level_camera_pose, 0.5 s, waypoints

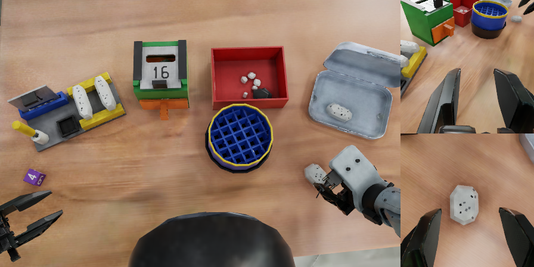R 244 639 83, -31 84 44, 78 -3 62, 53. L -232 538 24, 79 34 51, 56 -7 -82, 32. Camera 689, 0 97 25, 100 0 0
R561660271469584544578497562053 L442635256579534551556493418032

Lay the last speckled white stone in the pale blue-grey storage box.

R561660269468585542578498563054 L442635256579534551556493417031
